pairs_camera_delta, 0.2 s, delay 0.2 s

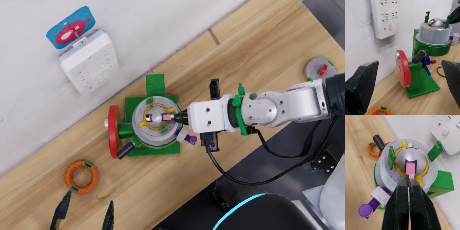R 15 6 816, -84 9 53, -12 -99 -1, 0. L -145 155 791, 26 -93 26, 97 25 -6, 69. Camera 1050, 0 -21 -98

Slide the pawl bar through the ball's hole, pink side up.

R: position x=-5 y=-2 z=-1 rotation rx=+0.1 ry=-0.1 rz=+0.7 | L: position x=+0 y=+0 z=+0 rotation rx=+0.0 ry=+0.0 rz=-0.1 grip=+1
